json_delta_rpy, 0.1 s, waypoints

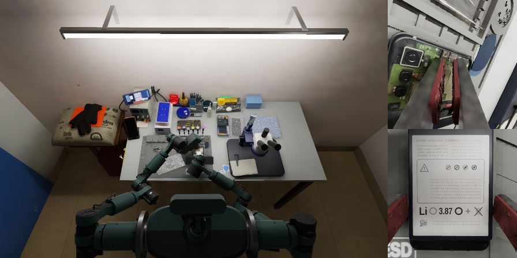R 457 -29 32, 38 0 -93, 0 -100 0, 65. L 563 -25 24, 24 -53 -81, 34 -74 58, 5. Camera -124 18 1267, 55 -1 -83, -1 -100 1

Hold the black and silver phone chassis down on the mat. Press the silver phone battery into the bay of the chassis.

{"right": {"position": {"x": -0.8, "y": 0.1, "z": -6.3}, "rotation": {"roll": -0.1, "pitch": 0.0, "yaw": -0.1}, "grip": 0.27}, "left": {"position": {"x": -2.1, "y": 1.4, "z": -2.2}, "rotation": {"roll": 0.5, "pitch": 0.4, "yaw": 0.0}, "grip": 0.05}}
